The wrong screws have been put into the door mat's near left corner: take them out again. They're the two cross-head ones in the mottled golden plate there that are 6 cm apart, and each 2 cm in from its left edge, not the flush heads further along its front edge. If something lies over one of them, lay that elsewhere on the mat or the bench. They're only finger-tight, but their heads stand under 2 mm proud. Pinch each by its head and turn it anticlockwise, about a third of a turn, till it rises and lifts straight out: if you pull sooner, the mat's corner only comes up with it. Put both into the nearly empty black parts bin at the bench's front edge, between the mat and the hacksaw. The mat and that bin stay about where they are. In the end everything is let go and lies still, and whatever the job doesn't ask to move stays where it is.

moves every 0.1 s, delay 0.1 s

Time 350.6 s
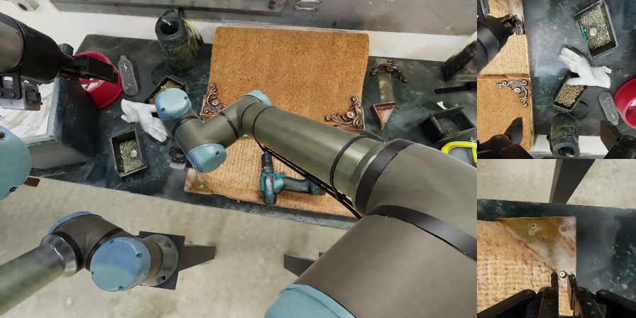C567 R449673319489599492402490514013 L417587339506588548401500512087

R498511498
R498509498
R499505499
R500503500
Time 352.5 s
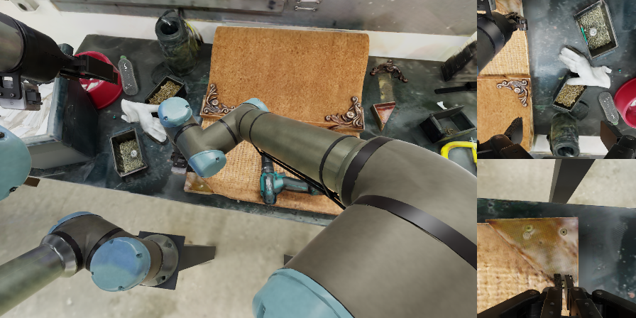C567 R449678318489599492402490515006 L417587339506588548401500512087

hold
hold
hold
hold
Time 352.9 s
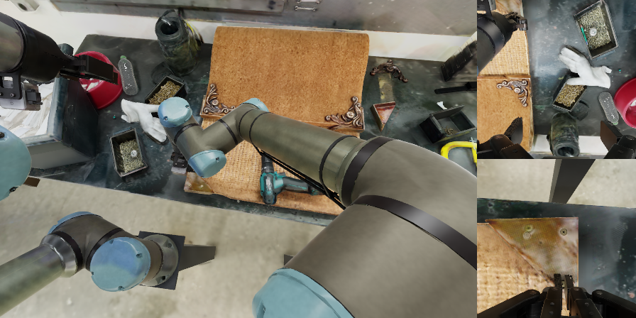C567 R449678318489599492402490514006 L417587339506588548401500512087

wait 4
R500500500501487501494
R500500500503475502494
R501500500505454504494
R501499500507444505494
R500500500500500500494
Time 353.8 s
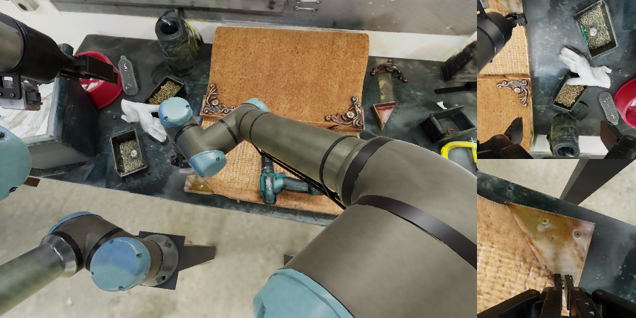C567 R449678318489599492401489498006 L417587339506588548401500512087

R500500500500500500494
R500500500498519498494
R500499500499509499494
hold
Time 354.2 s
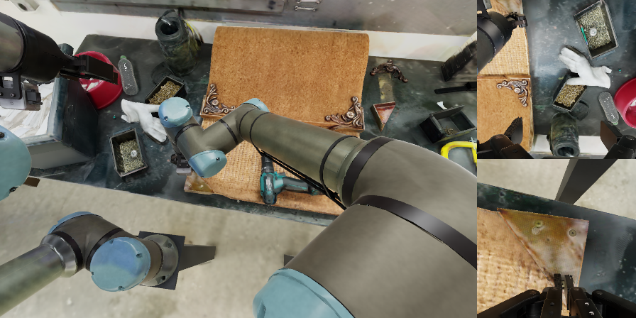C567 R449678318489599492401489498006 L417587339506588548401500512087

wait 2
R500499500501488501494
R500499500503476502494
R500499500505457504494
R500498501506447504494
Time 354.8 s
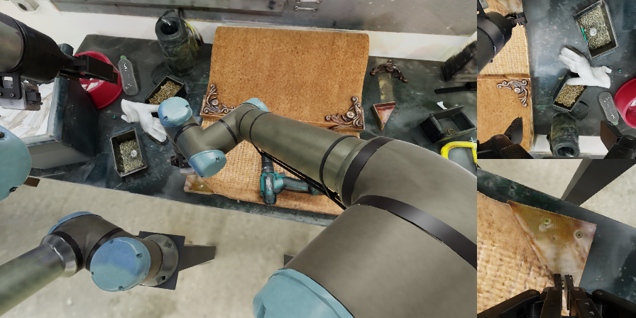C567 R449678318489599492403487479006 L417587339506588548401500512087

R500498501507440505494
R500497501507440505494
R500498501507440505494
R500497501507440505494
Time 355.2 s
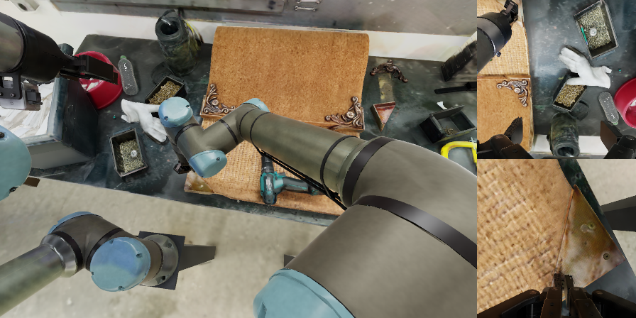C567 R449678318489599492442487419006 L417587339506588548401500512087

R500497501507441505494
R500497501507441505494
R500497500506446505494
R500497500505451504494
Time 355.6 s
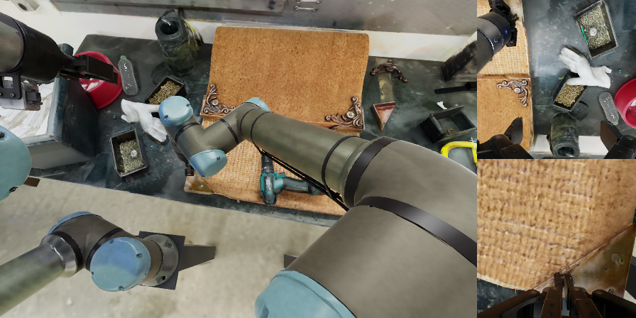C567 R449678318489599492513493401006 L417587339506588548401500512087

R500497500503471503494
R500498501502487501494
hold
hold
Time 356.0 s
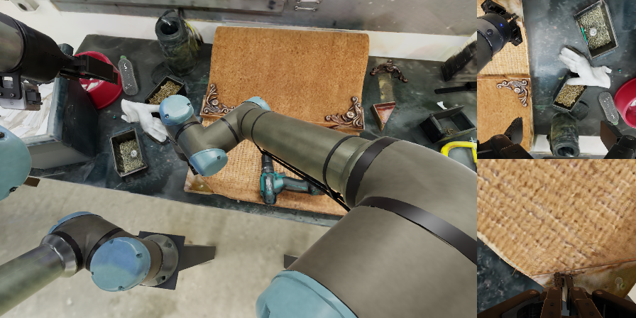C567 R449677318489599492546498411006 L417587339506588548401500512087

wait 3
R500498500
R500497500
R500496500
R501496500
R501494501
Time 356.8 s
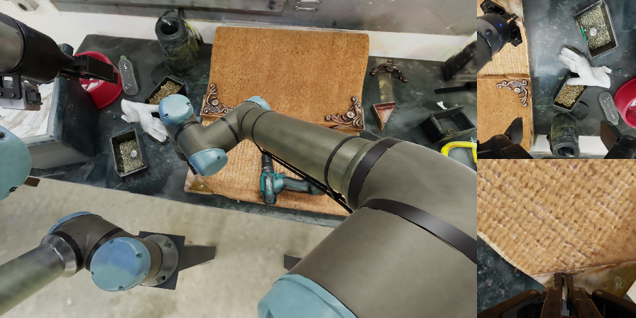C567 R449676318489599492546498411006 L417587339506588548401500512087

R501494501
R500494501
R500497501
hold
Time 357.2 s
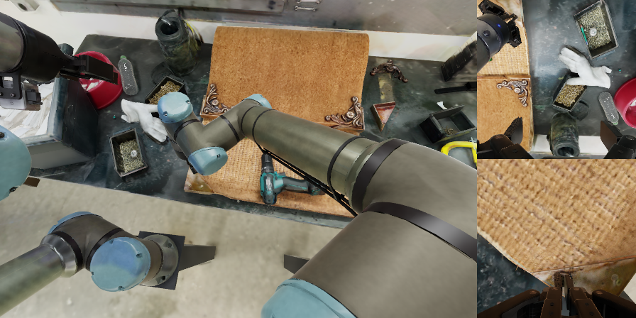C567 R449674318489599492546498411006 L417587339506588548401500512087

hold
hold
R501492501
R502484501
R506466503500501500494
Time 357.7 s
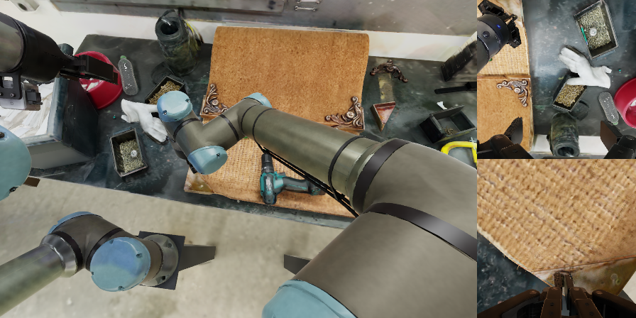C567 R450672319489599492546498411006 L417587339506588548401500512087

R509454505
R525442511500506500494
R538440515499510500494
R558454520499518499494
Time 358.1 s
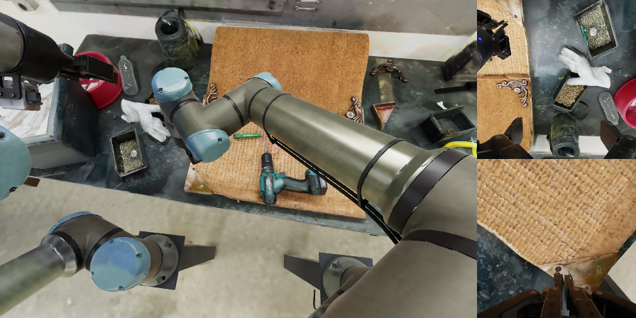C567 R455656321489599492543498410006 L417587339506588548401500512087

R567469522499521499494
R576488523499525498494
R578495523499525498494
R579501518499526498494
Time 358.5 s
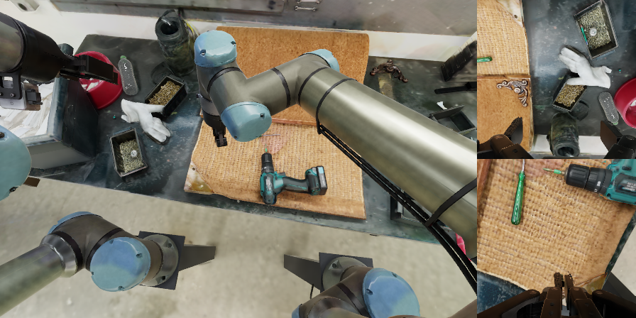C567 R483645330489599494513496401006 L417587339506588548401500512087

R580501514499526499494
R581500508499528499494
R582500505499528498494
R582500497499529498494
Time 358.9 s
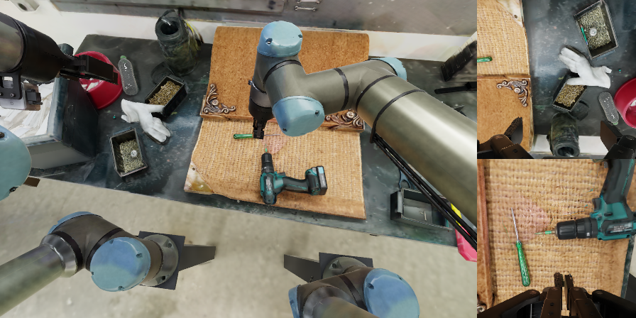C567 R509646334489599497483495402006 L417587339506588548401500512087

R581501493499528498494
R581500487499529498494
R580500485498529498494
R580500482498530498494
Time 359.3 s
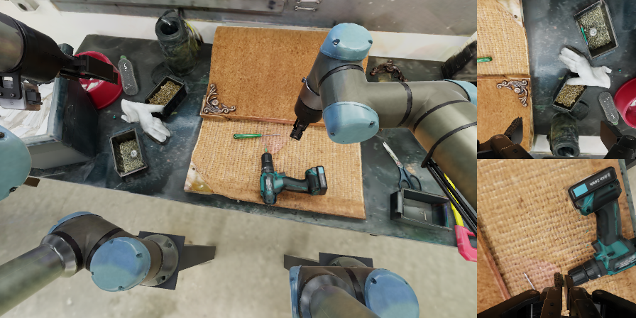C567 R538645331491600499450495414006 L417587339506588548401500512087

R580501483499529498494
R580501481499529498494
R579501479499529498494
R578501474498529499494
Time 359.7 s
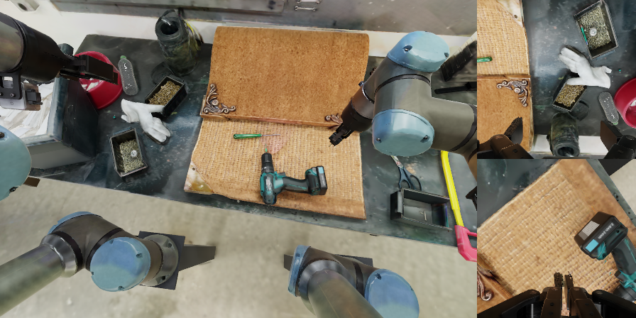C567 R567645324493600501422495438006 L417587339506588548401500512087

R576501470499529498494
R574500464499528498494
R571500460499528498494
R567500455499527499494
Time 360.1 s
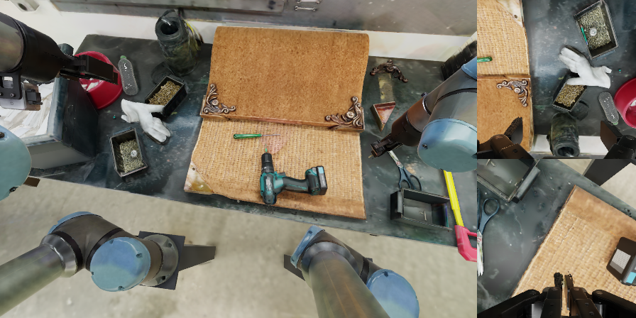C567 R594645313496600501405497469006 L417587339506588548401500512087

R565501452499527499494
R563502448499526498494
R562502447498525498494
R554515452499522499494
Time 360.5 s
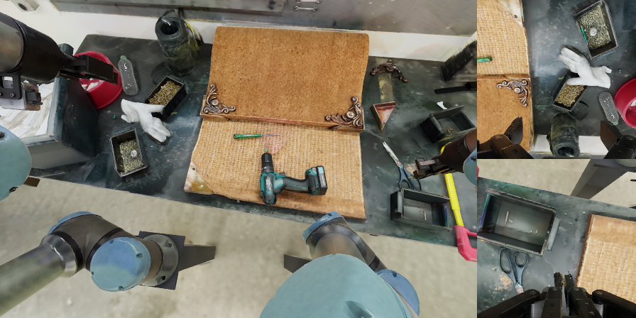C567 R618645296499600501400499502006 L417587339506588548401500512087

R548527458499519499494
R529540473500512500494
R517541485499507500494
R504534496
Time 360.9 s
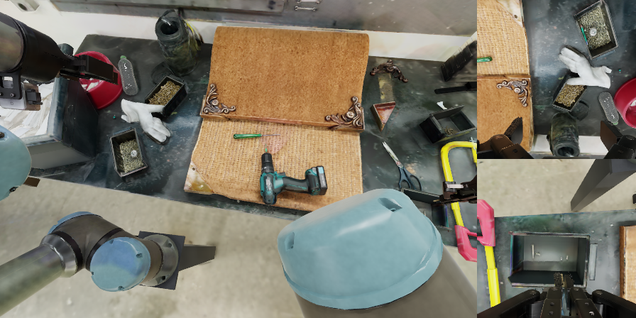C567 R633655282500600500403500524006 L417587339506588548401500512087

R501525498
R499512499
R499506500
hold
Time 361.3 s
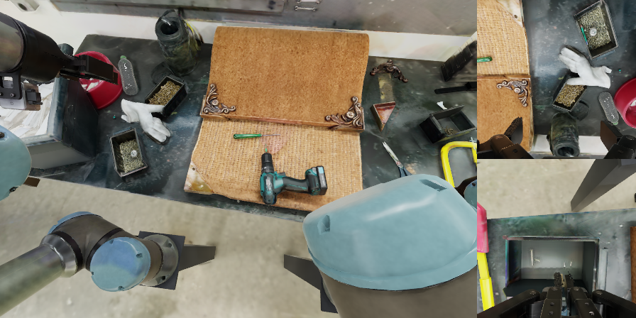C567 R634663281500600500403500525006 L417587339506588548401500512087

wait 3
R500506500496500501494
R500511499492500502494
R500524499482500505494
R500532499476500506494
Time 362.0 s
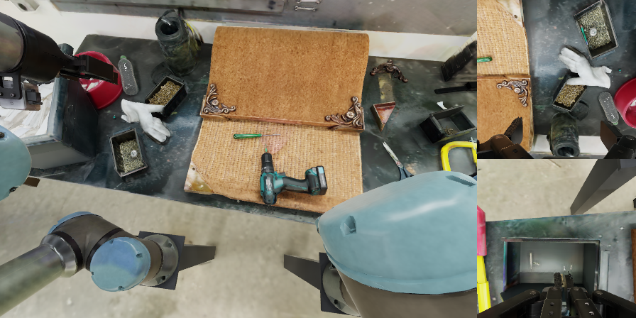C567 R634666281498600491403500525006 L417587339506588548401500512087

R500538499477500506494
R500537499484500504494
R500529499492500502494
R500523500496500501494
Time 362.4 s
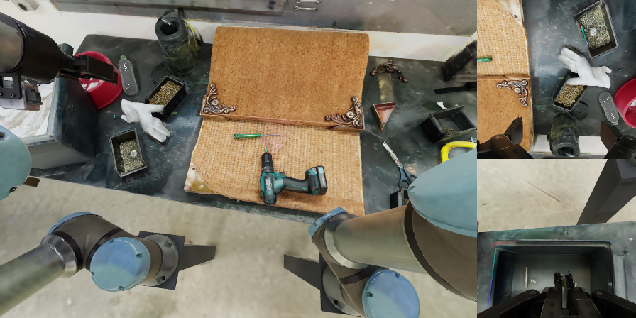C567 R634679281491594468403500525006 L417587339506588548401500512087

R499511500
R499506500
hold
hold
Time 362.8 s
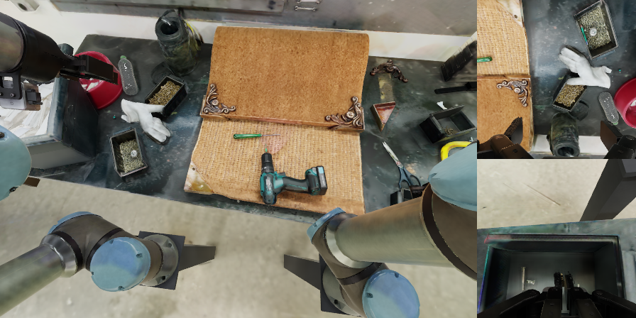C567 R634682281491594467403500525006 L417587339506588548401500512087

R499500499500500500514
R499500499500500500507
R499500499500500500507
hold
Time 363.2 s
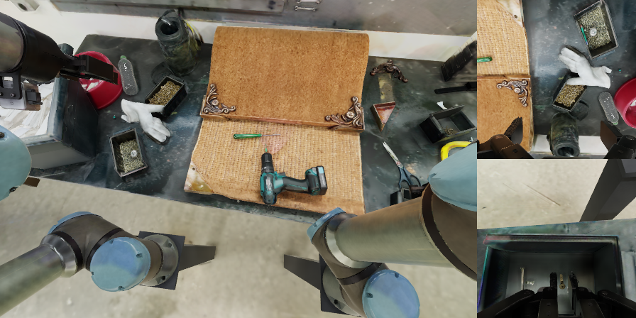C567 R634682281491594467403500525014 L417587339506588548401500512087

R500492500
R500485500
R500466500
R500454501
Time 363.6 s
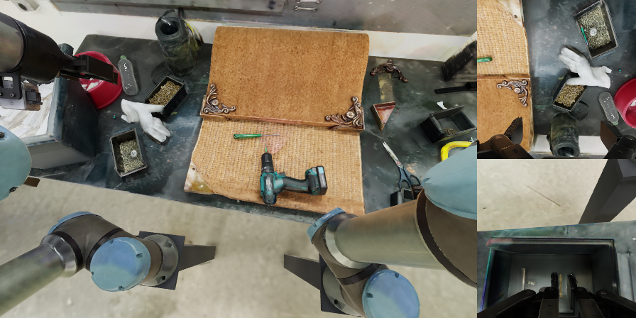C567 R634678281491594467403500525013 L417587339506588548401500512087

R490438506
R480434510
R457446520502499500500
R442464526503499501500
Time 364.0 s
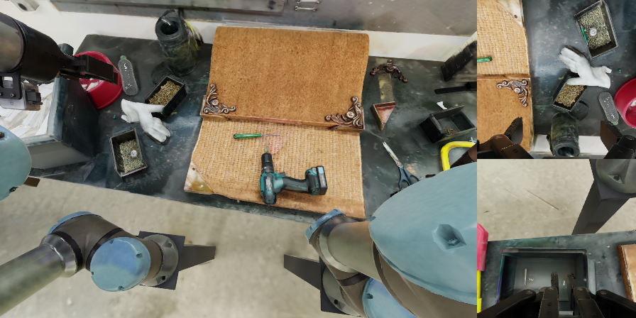C567 R629658283491594467403500525013 L417587339506588548401500512087

R428485532504499501500
R428493533504499501500
R426499531504499500500
R424500528503499501500
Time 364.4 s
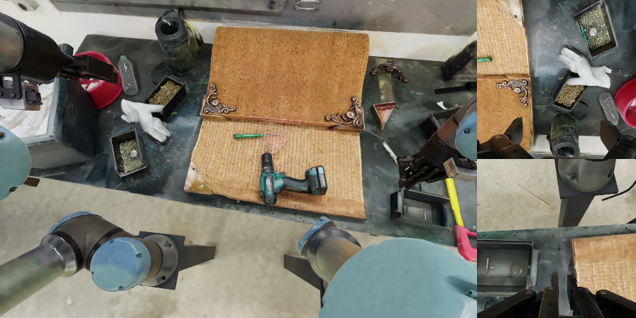C567 R602651296491596472403498523013 L417587339506588548401500512087

R422500524503499500500
R422501522503499501500
R421500518503499500500
R420500516503499501500
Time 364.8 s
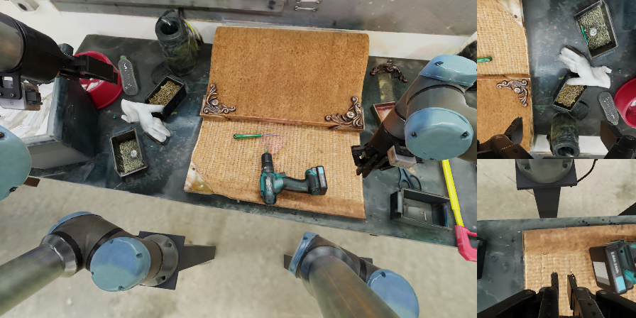C567 R577652303491596475403497522013 L417587339506588548401500512087

R421500513503499501500
R421500512504499501500
R420500511504499501500
R420500511504499500500
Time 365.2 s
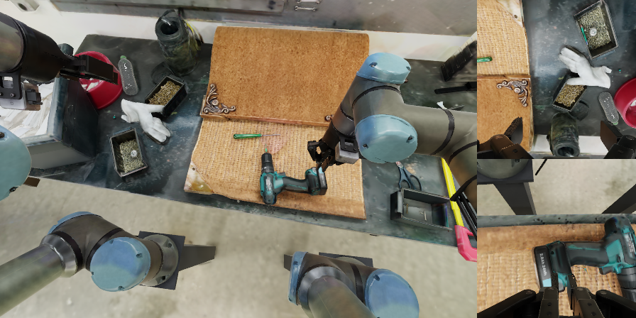C567 R545652308490597480402495520013 L417587339506588548401500512087

R420500511503499501500
R420500510503499501500
R419500508503498501500
R419500505503498500500
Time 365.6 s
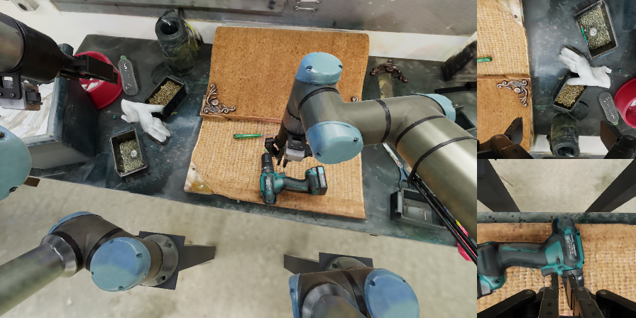C567 R516652312490598484402493519013 L417587339506588548401500512087

R419500501503499500500
R419500498503499501500
R419501494503499501500
R420501492503499501500
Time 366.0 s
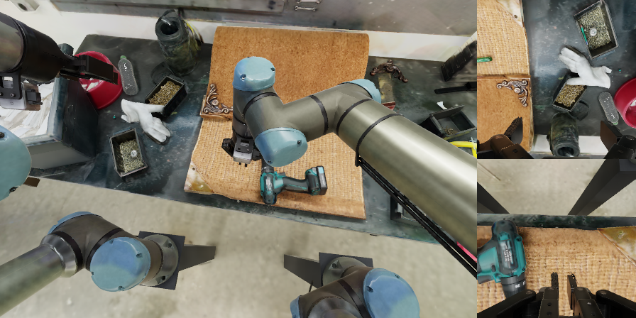C567 R487652312489599487402492517013 L417587339506588548401500512087

R420502489503499501500
R420503488503499501500
R429516488503499500500
R439528489
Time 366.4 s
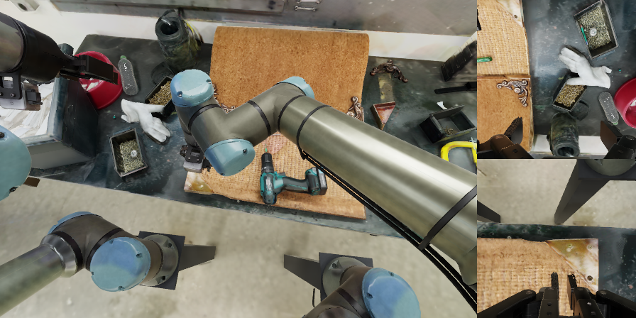C567 R462653309489599491402490515013 L417587339506588548401500512087

R462539491
R476539493
R491532496
R495524497
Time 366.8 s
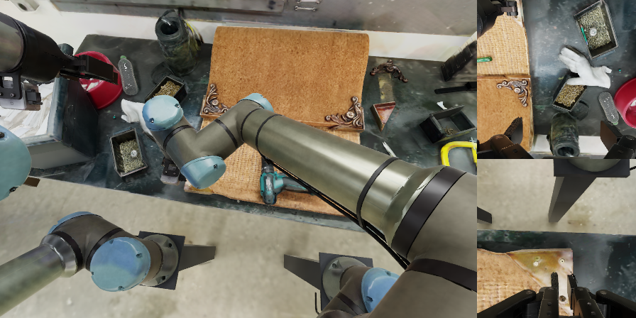C567 R448666306489599492402490515013 L417587339506588548401500512087

R499512499
R500506499
hold
hold
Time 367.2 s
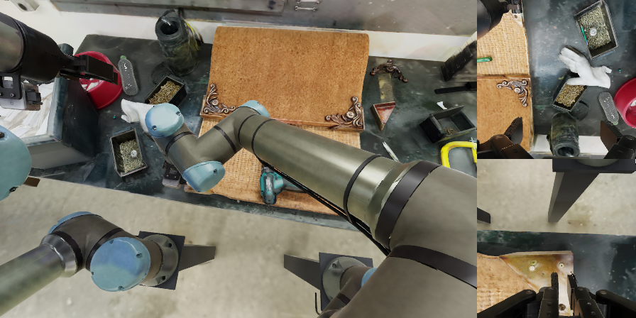C567 R448669306489599492402490515013 L417587339506588548401500512087

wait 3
R499504497501500501500
R498508494
R497514491
R496516491
R497514493
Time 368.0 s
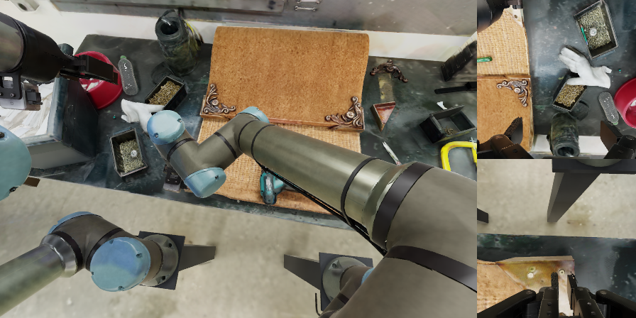C567 R447673304488599493402489515013 L417587339506588548401500512087

R498510496
R499506498
R499507499
R499504499
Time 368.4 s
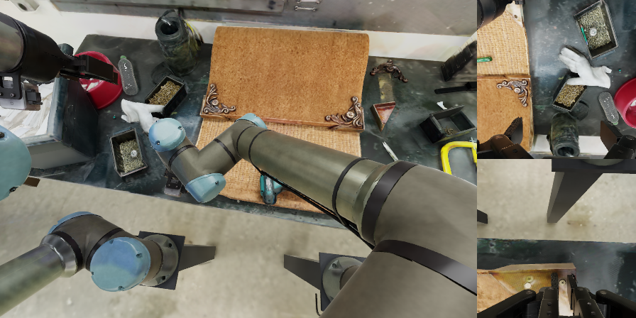C567 R446676302488599493402489515013 L417587339506588548401500512087

hold
R500500500
R500500500
hold
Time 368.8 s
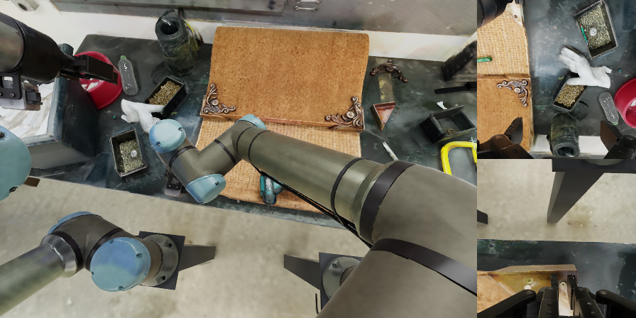C567 R446677302488599493402490515013 L417587339506588548401500512087

hold
hold
R500500500500500500487
R500500500500500500487
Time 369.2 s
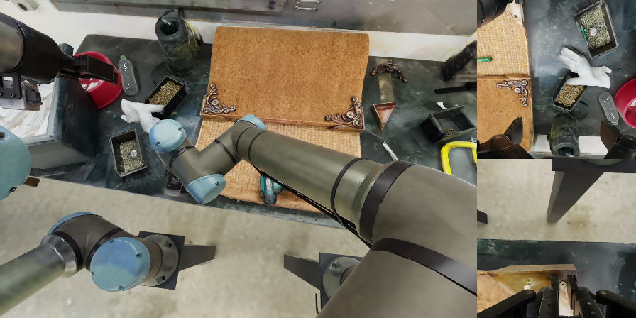C567 R446677302488599493402489515013 L417587339506588548401500512087

R500500500500500500487
R500500500500500500494
R500500500500500500494
R500500500500500500494
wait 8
R501499500501487501494
R501499499503474502494
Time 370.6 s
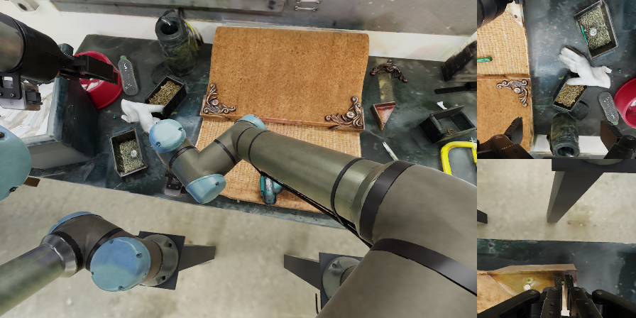C567 R446677302488599493402489514007 L417587339506588548401500512087

R501499499505454503494
R501499500507444504494
R501498500508436504494
R501498500508435505494
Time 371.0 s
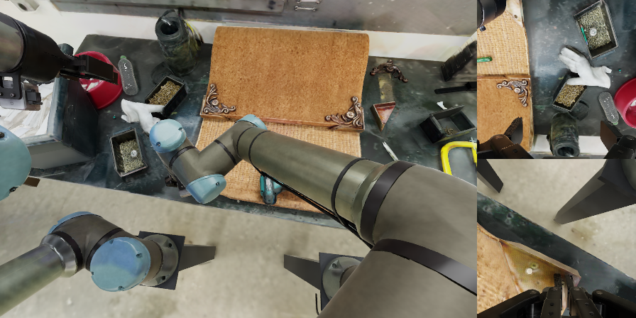C567 R447677302488599493410486458007 L417587339506588548401500512087

R501497500508435505494
R501497500507435505494
R501497500507436505494
R501497500507436504494
